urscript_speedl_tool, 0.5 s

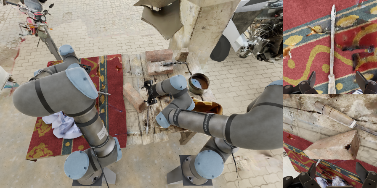R 21 826 524, -55 79 26, 20 42 -88, 87. L -413 888 662, 0 100 0, -19 0 -98, 88. Camera 990, 1 84 54, 100 -1 0

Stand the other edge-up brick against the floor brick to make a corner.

speedl(in_tool([-0.018, -0.044, 0.061, -0.21, 0.36, 0.78]), a=5) # right
rq_move(1) # right
speedl(in_tool([0.000, 0.001, 0.000, 0.00, 0.00, 0.00]), a=5) # left
rq_move(0) # left
